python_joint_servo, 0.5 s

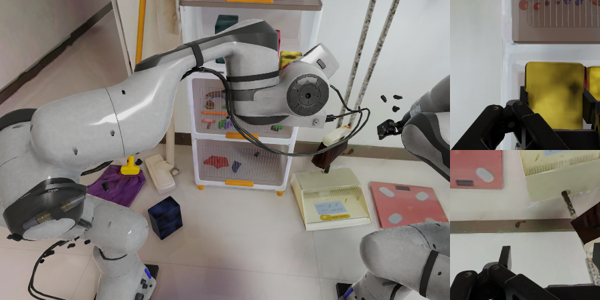R joints 15 -67 -19 -160 -23 123 8, 350 -432 408, 50 1 -87, -1 100 0, 88. L joints -16 -29 -45 -116 46 125 -81, 329 -75 618, 93 -3 -37, 3 100 0, 57. Camera -424 30 1002, 74 7 -66, 9 -100 1
right.servo_j([0.265, -1.176, -0.334, -2.790, -0.394, 2.151, 0.143])
right.gripper.move(0.088)
left.servo_j([-0.283, -0.505, -0.793, -2.023, 0.811, 2.175, -1.411])
left.gripper.move(0.057)

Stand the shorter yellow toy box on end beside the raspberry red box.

right.gripper.move(0.089)
left.servo_j([-0.259, -0.525, -0.801, -2.029, 0.833, 2.174, -1.436])
left.gripper.move(0.017)
